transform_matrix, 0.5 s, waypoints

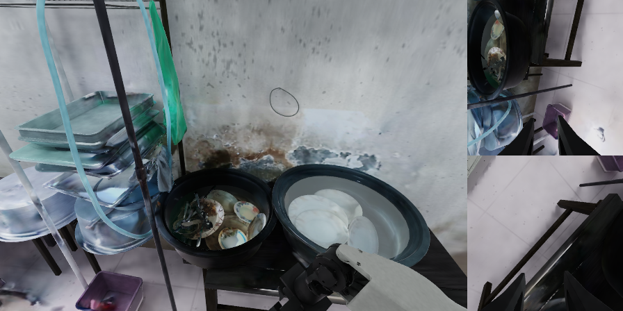R 442 -73 942, 13 27 -95, 75 60 27, 34. L 254 175 1054, 67 -25 -70, -74 -11 -67, 21. Base. Head 0 31. Camera 153 62 1537, 85 1 -52, 1 -100 1
right matrix: -0.645 0.754 0.128 0.442 0.754 0.599 0.270 -0.073 0.127 0.270 -0.954 0.942; gripper: 0.034
left matrix: -0.090 -0.738 0.669 0.254 -0.963 -0.106 -0.247 0.175 0.253 -0.666 -0.701 1.054; gripper: 0.021
base: 0.000 0.000 0.000
head: 0.000 0.543

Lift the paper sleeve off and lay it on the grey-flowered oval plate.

right matrix: -0.766 0.640 -0.049 0.461 0.625 0.761 0.174 -0.033 0.149 0.103 -0.983 0.937; gripper: 0.036
left matrix: -0.090 -0.738 0.669 0.252 -0.963 -0.106 -0.247 0.173 0.253 -0.666 -0.701 1.056; gripper: 0.022
